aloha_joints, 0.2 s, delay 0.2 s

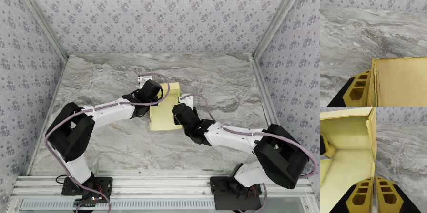R joints 47 84 38 4 31 26, 314 -97 100, 81 10 -58, 12 -99 0, 2. L joints -42 104 65 -9 -26 -32, 396 58 98, 73 -6 -68, -1 -100 7, 5. Camera -112 -3 855, 50 1 -86, 0 -100 -1
[-0.738, 1.815, 1.130, -0.163, -0.448, -0.552, 0.06, 0.819, 1.466, 0.662, 0.067, 0.547, 0.449, 0.03]

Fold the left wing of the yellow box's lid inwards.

[-0.718, 1.854, 1.109, -0.144, -0.482, -0.512, 0.00, 0.620, 1.297, 0.432, 0.327, 0.028, 0.028, 0.00]
